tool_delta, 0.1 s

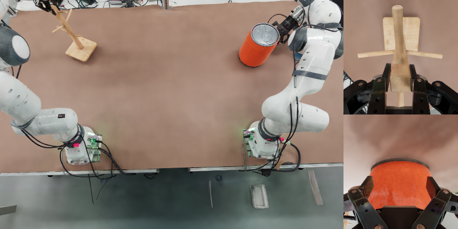R 635 1071 866, -59 72 -38, 53 0 -85, 84. L -631 785 848, 0 100 0, -42 0 -91, 27. Camera 1137, -1 95 32, 100 2 0

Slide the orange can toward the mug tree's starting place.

R500500499499500500500 L503501490500500500474
